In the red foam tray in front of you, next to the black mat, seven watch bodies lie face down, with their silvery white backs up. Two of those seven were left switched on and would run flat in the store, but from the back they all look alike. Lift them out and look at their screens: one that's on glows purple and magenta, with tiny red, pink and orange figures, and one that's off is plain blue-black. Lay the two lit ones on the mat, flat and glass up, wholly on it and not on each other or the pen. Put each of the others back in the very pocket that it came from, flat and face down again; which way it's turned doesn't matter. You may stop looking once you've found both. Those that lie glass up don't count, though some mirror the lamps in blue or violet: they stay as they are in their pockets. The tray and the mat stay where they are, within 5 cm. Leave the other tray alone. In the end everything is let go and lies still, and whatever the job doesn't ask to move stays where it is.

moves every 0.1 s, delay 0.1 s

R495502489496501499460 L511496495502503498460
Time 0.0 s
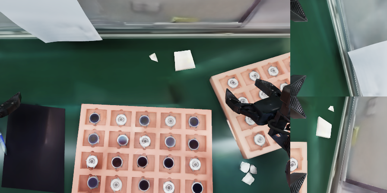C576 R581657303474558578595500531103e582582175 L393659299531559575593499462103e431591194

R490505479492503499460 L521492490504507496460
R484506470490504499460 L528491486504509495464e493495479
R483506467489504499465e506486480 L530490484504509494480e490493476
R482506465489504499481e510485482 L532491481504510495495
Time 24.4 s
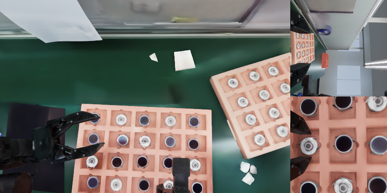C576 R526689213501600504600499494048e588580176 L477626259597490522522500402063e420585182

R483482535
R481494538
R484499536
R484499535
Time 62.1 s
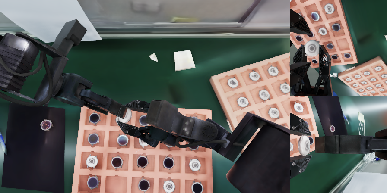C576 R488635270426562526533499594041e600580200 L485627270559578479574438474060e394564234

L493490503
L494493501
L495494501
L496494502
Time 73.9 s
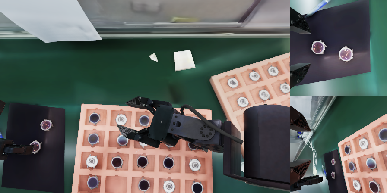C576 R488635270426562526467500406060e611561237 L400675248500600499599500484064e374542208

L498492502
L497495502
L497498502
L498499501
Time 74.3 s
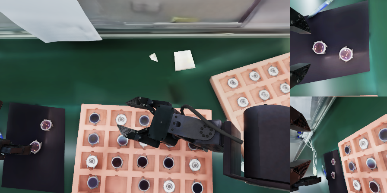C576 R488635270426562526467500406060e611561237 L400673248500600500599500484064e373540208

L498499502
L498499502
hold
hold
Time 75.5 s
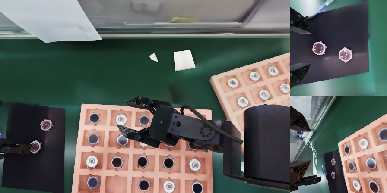C576 R488635270426562526467500406060e611561237 L399672249500600500599500484064e373540208

hold
hold
hold
hold
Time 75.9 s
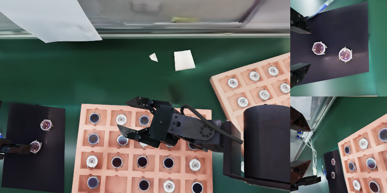C576 R488635270426562526467500406060e611561237 L399672249500600500599500484064e373540208

done
